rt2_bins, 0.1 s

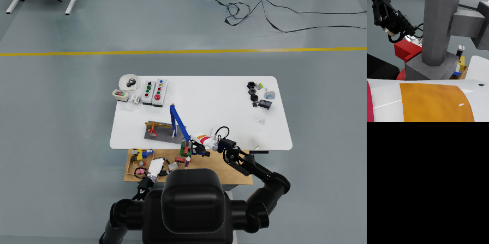R 331 -1 221, -39 84 -37, 88 46 13, 20, tips -70 114 181, -80 165 200, -69 120 144, -87 119 134, -108 124 126. L 268 101 34, 9 -80 -60, 96 23 -17, 46, tips -1 135 173, 3 202 183, 17 144 132, 32 153 122, 53 161 116. Camera -15 8 1237, 44 1 -90, 1 -100 -1

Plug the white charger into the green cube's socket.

0 128 128 128 128 128 128 244 128 128 128 128 128 128 128 128 128 128 128 128 128 128 128 128 127 127 128 128 128 113 128 128 128 128 128 128 128 128 128 128 128 128 128 128 128
